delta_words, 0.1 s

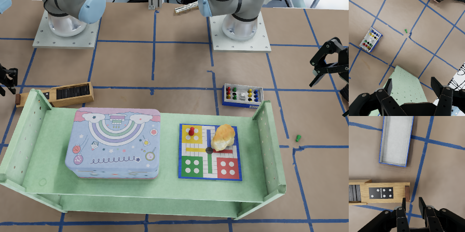R -514 718 484, 1 100 0, -97 0 -23, 30. L 330 417 283, 0 100 -1, 55 -1 -84, 81. Camera 807, 4 87 49, 100 -5 0

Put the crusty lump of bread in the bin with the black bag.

R right 0 close 1 L left 113 down 3 near 27 ccw 5 close 1
